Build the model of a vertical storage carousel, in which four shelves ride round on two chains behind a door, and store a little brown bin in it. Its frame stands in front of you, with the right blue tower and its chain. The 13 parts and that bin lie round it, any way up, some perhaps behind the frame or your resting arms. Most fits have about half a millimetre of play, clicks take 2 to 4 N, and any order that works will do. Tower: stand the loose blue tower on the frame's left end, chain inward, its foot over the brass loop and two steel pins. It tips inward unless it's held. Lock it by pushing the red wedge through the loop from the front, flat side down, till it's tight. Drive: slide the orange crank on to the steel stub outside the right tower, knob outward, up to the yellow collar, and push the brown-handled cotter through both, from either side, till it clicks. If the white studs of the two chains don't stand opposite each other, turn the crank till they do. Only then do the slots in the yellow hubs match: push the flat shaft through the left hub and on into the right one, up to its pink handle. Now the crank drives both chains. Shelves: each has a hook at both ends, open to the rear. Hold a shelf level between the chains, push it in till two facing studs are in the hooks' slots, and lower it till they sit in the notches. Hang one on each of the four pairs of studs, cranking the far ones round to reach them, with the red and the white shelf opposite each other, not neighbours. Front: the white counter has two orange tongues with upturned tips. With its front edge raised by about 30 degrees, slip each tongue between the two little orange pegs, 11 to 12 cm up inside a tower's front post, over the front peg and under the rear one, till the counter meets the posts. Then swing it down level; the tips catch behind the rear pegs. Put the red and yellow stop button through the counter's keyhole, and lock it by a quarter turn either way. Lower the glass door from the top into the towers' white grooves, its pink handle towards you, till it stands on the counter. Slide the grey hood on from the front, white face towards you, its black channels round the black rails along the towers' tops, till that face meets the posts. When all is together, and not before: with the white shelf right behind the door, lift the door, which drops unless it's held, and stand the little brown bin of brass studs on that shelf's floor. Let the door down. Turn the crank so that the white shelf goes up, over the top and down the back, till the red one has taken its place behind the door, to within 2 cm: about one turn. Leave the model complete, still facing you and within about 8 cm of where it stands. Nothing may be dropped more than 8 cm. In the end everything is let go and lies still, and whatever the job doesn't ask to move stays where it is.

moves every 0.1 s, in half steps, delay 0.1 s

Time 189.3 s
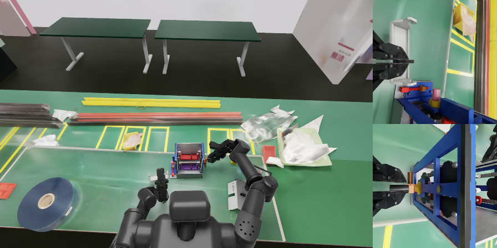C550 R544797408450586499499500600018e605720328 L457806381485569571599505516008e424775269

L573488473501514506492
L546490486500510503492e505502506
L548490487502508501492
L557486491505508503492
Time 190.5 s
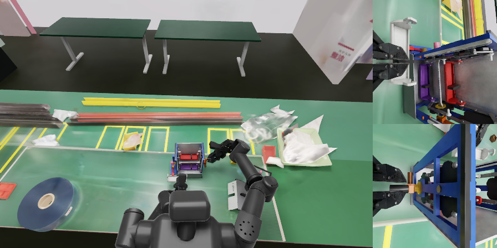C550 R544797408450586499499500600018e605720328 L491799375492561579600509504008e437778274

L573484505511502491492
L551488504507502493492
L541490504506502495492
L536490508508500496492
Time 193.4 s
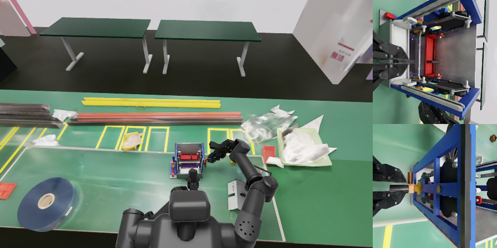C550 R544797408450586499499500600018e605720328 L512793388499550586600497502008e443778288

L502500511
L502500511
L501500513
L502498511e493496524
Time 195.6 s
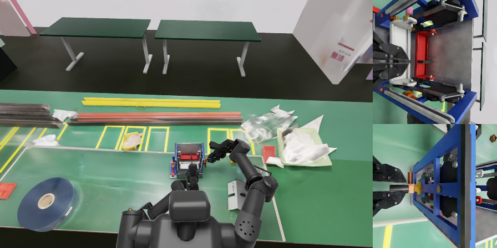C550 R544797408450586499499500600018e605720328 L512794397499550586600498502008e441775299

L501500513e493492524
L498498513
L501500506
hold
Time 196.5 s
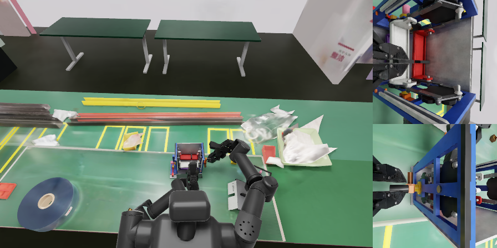C550 R544797408450586499499500600021e605720328 L512794399500550586600497502008e440774302

R500502500500500500519 L501512498
R498500499500500500508 L500512497
R511478498 L500508497497500500516
R523458499 L498504499497500500516e493496510
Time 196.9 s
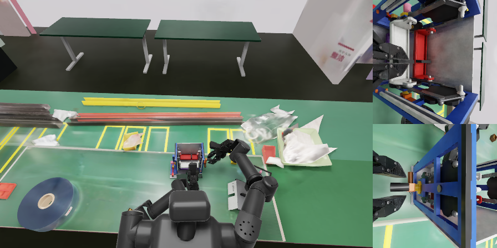C550 R544796408450586499498501600040e605719328 L512795399500551586600497502009e440774302

R532446503 L500502500500498500513e491494513
R532444503 L499500502502500501506
R529448525506500502528 L501492481
R527452548513502502528 L499482467
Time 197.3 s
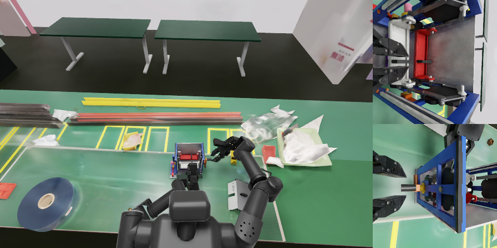C550 R551786410450586500498499600046e608715326 L512795398499551586600498502023e439774303

R526454557515504503522 L502476460
R515470538509502501508 L502488470
R518470537509502501500 L502486470
R523462543512502501500 L499482463
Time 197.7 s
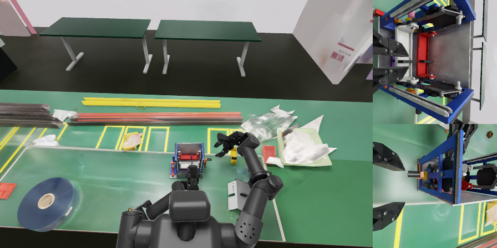C550 R555779419449585508500491600068e607713328 L512791392499551586600498502023e439775300

R531454553514504500500e493478510 L504478456e505510472
R519470535509504501500 L504488471e508508474
R523470533509504501500 L502498487
R531462539513502502500
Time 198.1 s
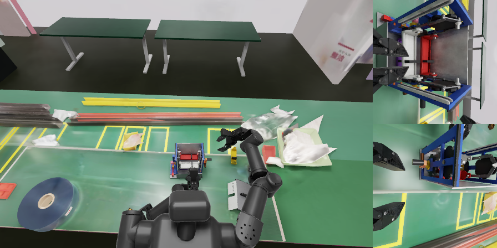C550 R560772427449584516503483599068e605710329 L512788386500551586600498502023e439776296

R537452545515504503500
R523468531509504501500
R525468527509504501500
R533460533510502502500 Le507502490
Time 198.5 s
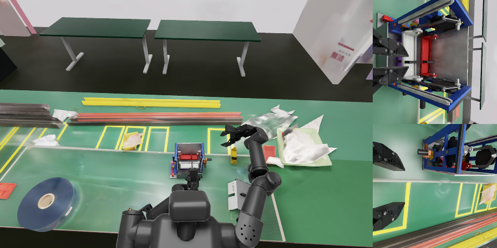C550 R566765434448582524505475597068e604709331 L512788386499551586600498502023e439776296

R546454539512504504500 Le508504489
R526468528509504501500
R533470523509504501500
R544464524512504504500
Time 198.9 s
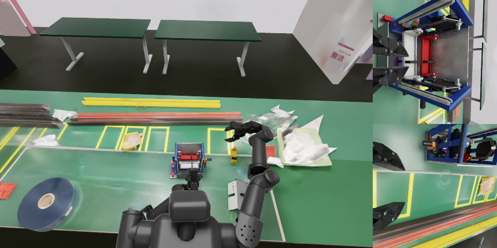C550 R574758440448580530507469595068e601708333 L512788386499551586600498502023e440776295

R558460529513508506500
R536474518508506503500
R539492500505502506500
R556500486508500510500
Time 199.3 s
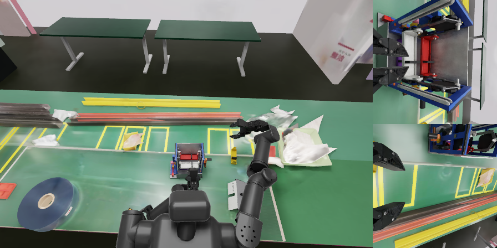C550 R582752443446575537510462592068e599708335 L512788386499551586600498502023e440776295

R555508487506504509500e485516507
R526530484506492492500
R508550479507478476500 Le507502490
R507558476507476473500 Le508502489
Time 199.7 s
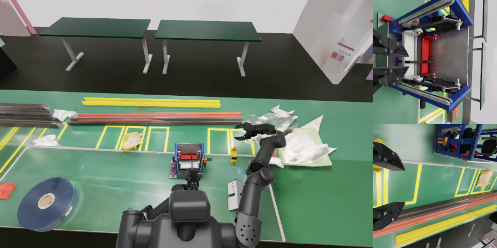C550 R590755440446574539506457590068e597710336 L512788386499551586600498502023e440776295

R509556477507476473500
R507556476507476473500
R508556474508474471500
R511558474508474471500
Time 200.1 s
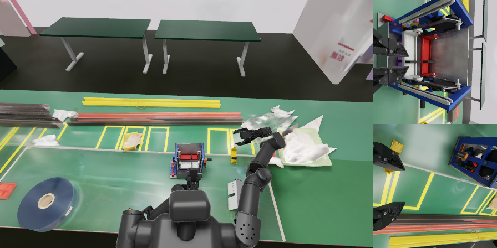C550 R591765436455582536482452586068e596712336 L512788386499551586600498502023e441777294

R514558473506476470500
R513558470506476470500
R510556472506476470500
R508558474508478471500e435554520
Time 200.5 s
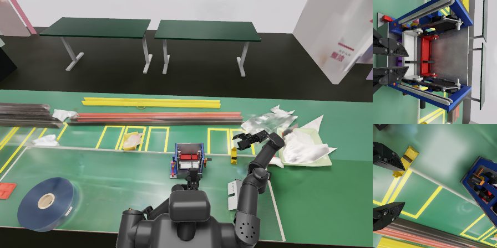C550 R593777430468588534454454576068e592717337 L512788386499551586600498502023e441777293

R508558474509478470500e455560505
R516568467504476466500
R513568468504476466500
R516572463503474465500
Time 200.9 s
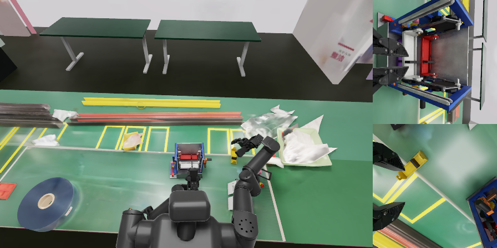C550 R593785427478590538434457562068e585729337 L512788386499551586600498502023e441777293

R520578461501474464500
R515568464504474466500
R515564464506476467500
R513566465506476467500
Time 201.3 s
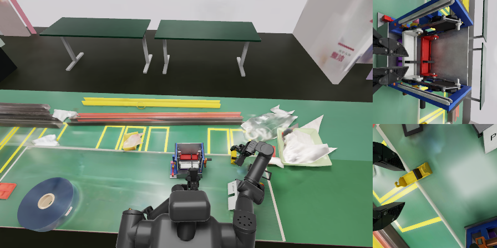C550 R596797421492591541417471547068e588742328 L512788386499551586600498502023e441777293

R511564466506474467500
R511556471506476470500e547538433
R511548474506480475500e554522438
R513546470501484478500
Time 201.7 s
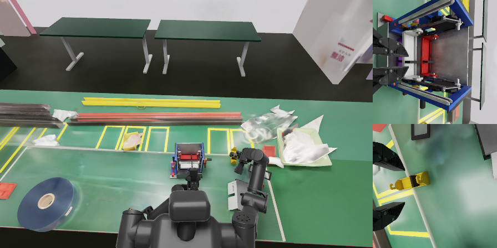C550 R597805418501589546407484533068e592750319 L512788386499551586600498502023e441777293

R507530480499490487500
R504520488501494491500
R504518491502492490500e527498475
R502520490501492491500e532494476
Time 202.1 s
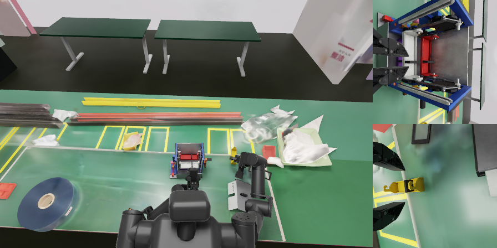C550 R598811415506588548404493526068e597752312 L512788386499551586600498502023e441777293

R506520487500494490500
R502516490500494493500
R501514491502494494500
R506514492503494492500
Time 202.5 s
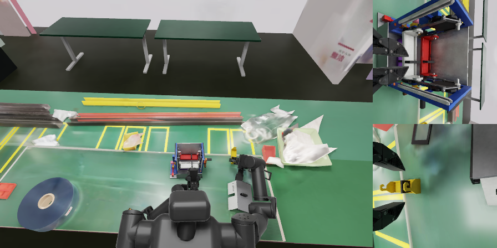C550 R599813414509587549402498521068e601751309 L512788386499551586600498502023e441777293

R503514492502494494500e518494485
R502510494e515492493
R503504495
hold
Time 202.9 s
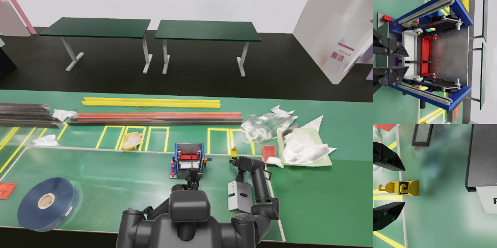C550 R599815413510586550402500519068e603751307 L512788386499551586600498502023e441777293

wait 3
R502524511498502499500
R505546521
R500536514
R500528514
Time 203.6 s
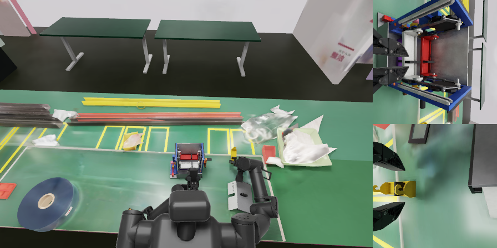C550 R600821415511586549402501520068e601751309 L512788386499551586600498502023e441777293

R501528520
R501530516
R501522513
R501518513
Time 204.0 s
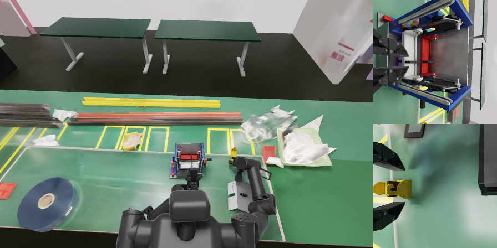C550 R601826418511586549402501520068e600750311 L512788386499551586600498502023e441777293

R499514512
R499512509
R500510507
R500508507
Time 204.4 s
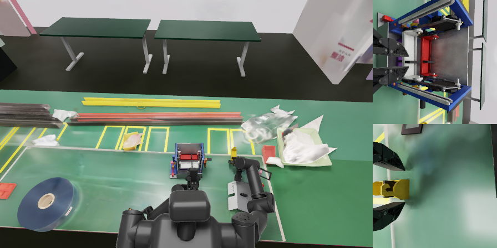C550 R601829420511586549402501520068e598750313 L512788386499551586600498502023e441777293

R500508507
R500510507
R499506504
hold
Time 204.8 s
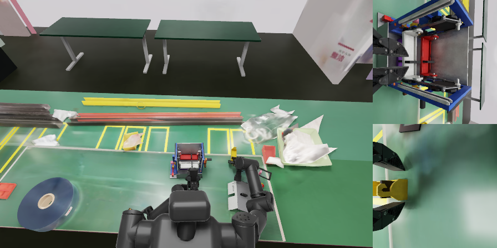C550 R601831420511586549402501520068e598750314 L512788386499551586600498502023e441777293

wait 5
R499500502
R499500504
R499500504
hold
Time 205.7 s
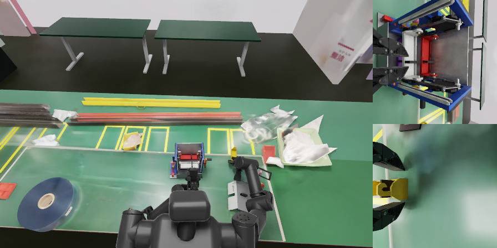C550 R601831421511586549402501520068e597749315 L512788386499551586600498502023e441777293

R499498502498500499462
R500500500498500499462
R500500500500500500470
R502502497500500500488
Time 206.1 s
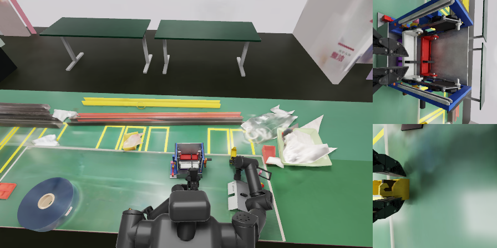C550 R600830422511586549402501520044e597749316 L512788386499551586600498502023e441777293

R502502497500500500488
R501502498498500499488
R501468498
R501432498
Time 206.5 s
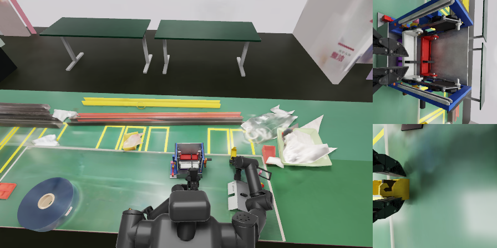C550 R601830420511587547402502519044e598749315 L512788386499551586600498502023e441777293

R483440483503490500490
R468466463505482496490
R464496447502480494490
R462500446500480497490
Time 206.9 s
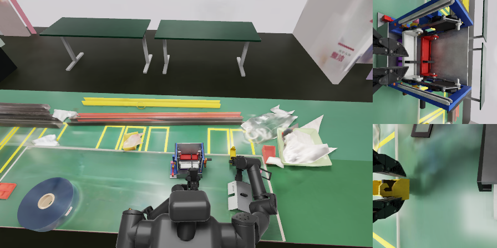C550 R595822414508586550401504510044e602750309 L512788386499551586600498502023e441777293

R459496444500480500490
R460494442500482500490
R458498441498482499490
R458498441498482499490e529490462
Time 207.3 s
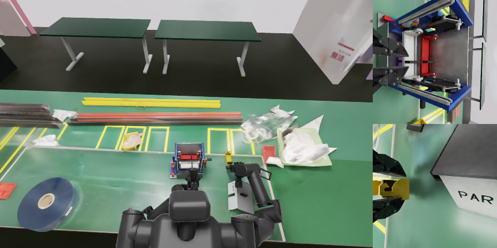C550 R587821402502587550400504497044e607751300 L512788386499551586600498502023e441777293

R457496443497482500490e531486463
R463498442498482499490
R459498440499482502490
R459500440499484502490
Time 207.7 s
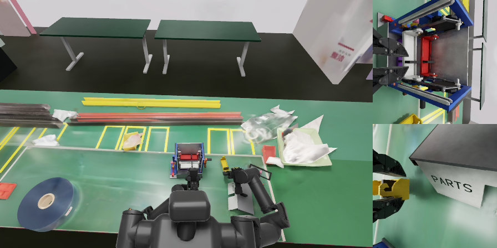C550 R579821390495588548401504484044e612750292 L512788386499551586600498502023e441777293

R463500442500486503490
R460500438500486503490
R464502436498486503490
R463500437498488503490
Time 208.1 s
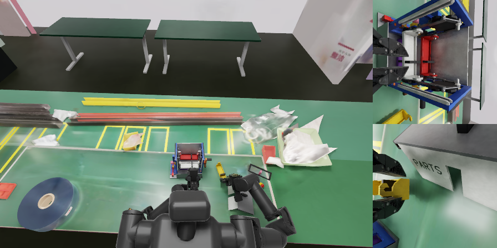C550 R571822378489588546403502474044e616748284 L512788386499551586600498502023e441777293

R464500436500488503490
R464502436500488503490e523476464
R466504434498488503490
R464502433498488503490
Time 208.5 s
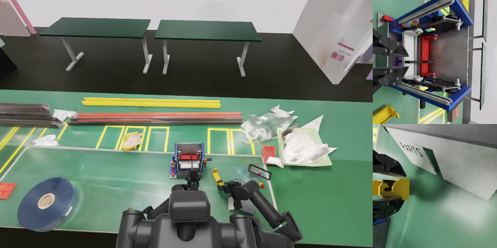C550 R565822365484588545406500467044e619745277 L512788386499551586600498502023e441777293

R463502435499488502490
R466500437502490501490
R472498446504492501490
R476500454504494501490
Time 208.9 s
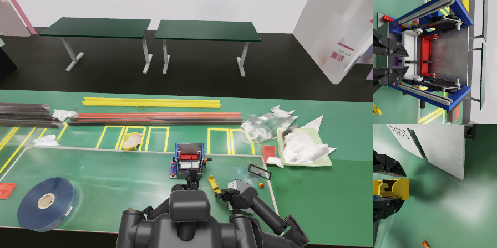C550 R558823354480588544408499461044e622741271 L512788386499551586600498502023e441777293

R480500462502494501490
R485498470502496501490
R490496486
R495506494
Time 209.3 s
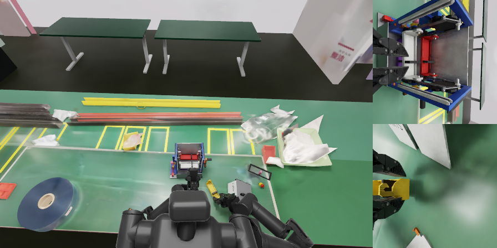C550 R555823347479587545409499458044e623738267 L512788386499551586600498502023e441777293

R498510503
R496514499
R496510502
R497510505
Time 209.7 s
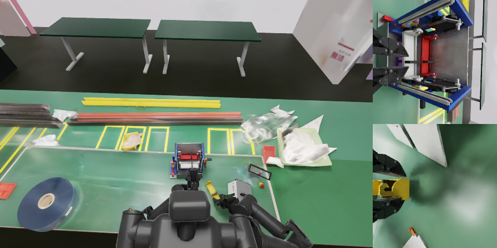C550 R555826347479587545409500458044e623739266 L512788386499551586600498502023e441777293

R497510505
R497508505
R497502505
R497498505
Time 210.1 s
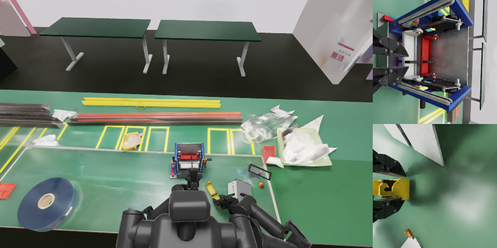C550 R555828346479587545409500458044e622740266 L512788386499551586600498502023e441777293

R497496505
R497496505
R498498503
hold
hold
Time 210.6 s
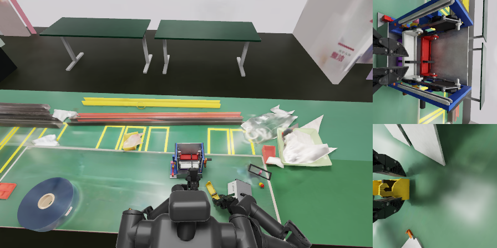C550 R555828347479587545409500458044e622740266 L512788386499551586600498502023e441777293

hold
R499504502500498500490
R499508502501496498490
R500510500
R500510497
R501510498
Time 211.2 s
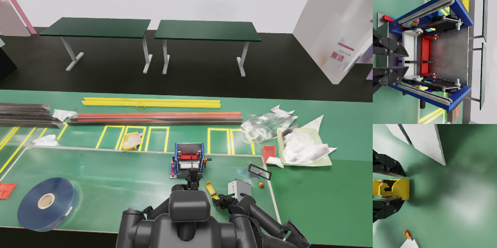C550 R555829347478586545410500456044e621741266 L512788386499551586600498502023e441777293

R500512500
R500508500
R500500500
R500500500
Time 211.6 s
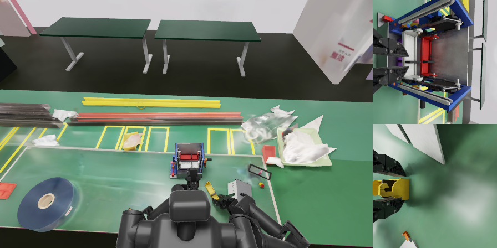C550 R554830348478586546410500456044e621742266 L512788386499551586600498502023e441777293

hold
hold
hold
hold
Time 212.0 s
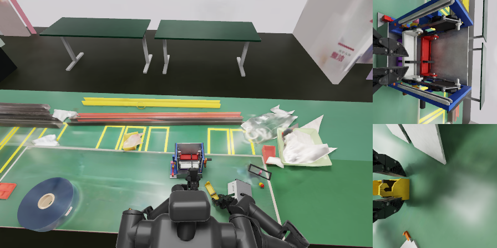C550 R554830348478586545410500456044e621742267 L512788386499551586600498502023e440777293

R501502498500500500524 L516518484505514496508
R501500498500500500524 L533538467509528491508
R501500498500500500520 L521540466505522496507
R506480487500500500508 L521538466507524497500
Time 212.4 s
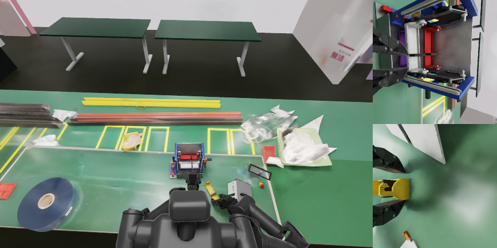C550 R554830348478586545410500456065e622741266 L517793382512547587599494489030e433776291

R511458478 L532538461509532494500
R509468484 L517536465503522500500
R510468482 L517536465504522498500
R512456476 L530538460508532496500
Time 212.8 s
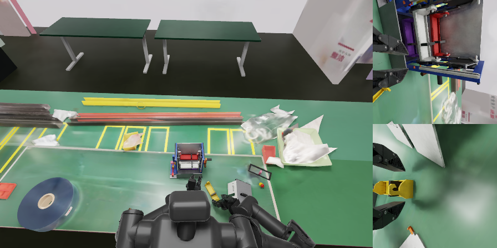C550 R556823344478586545410500457066e625733266 L523798376531541586595490470031e424774289

R525444478496490495500 L527554451507538500500
R535442478492482490500 L527548451507538497500
R527460492496486492500 L513530470506522499500
R526460498498494496500e506470487 L511528471504520501500
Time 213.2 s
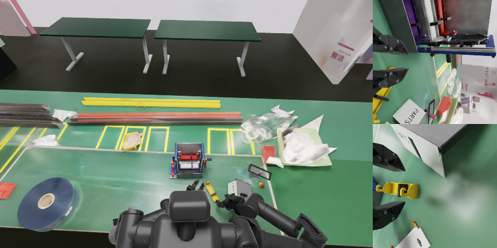C550 R561813341478588541414502450066e630721266 L528807367551537578585491449031e416772288

R533448499 L521530463507530497500
R528456505 L511532471504524501500
R527456507507510505500 L510532468504524501500e486494495
R528450505509516509500 L519528462508530499500e485494497
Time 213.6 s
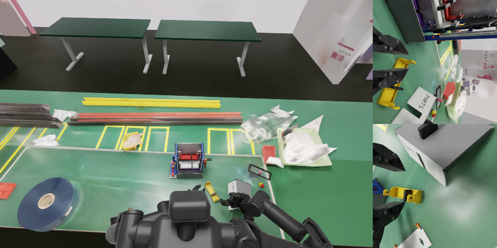C550 R567804341478589541413502451066e629721260 L533810360566532568573492432031e412770288

R521462505509514509500 L505532472503520502500
R510482502505506503500 L506526475503520502500
R503496500 L510518475506522499500
L506524477504520501500
